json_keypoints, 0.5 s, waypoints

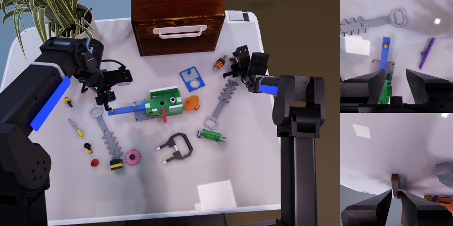R 625 -403 12, 78 -5 -62, -6 99 -15, 16. L 503 146 165, 10 -1 -100, 98 19 9, 38. Camera 206 -40 759, 30 -3 -95, -16 -99 -2
{"right": {"points": [531.5, -397.6, 87.1, 626.4, -420.8, 15.2, 624.2, -385.4, 9.7]}, "left": {"points": [491.2, 147.3, 284.2, 531.0, 151.3, 167.5, 474.5, 140.2, 162.1]}}

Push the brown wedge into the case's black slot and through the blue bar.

{"right": {"points": [528.9, -396.2, 107.9, 623.3, -412.0, 34.7, 622.1, -392.2, 31.7]}, "left": {"points": [487.3, 123.1, 276.5, 529.8, 108.1, 162.7, 482.0, 108.9, 155.1]}}
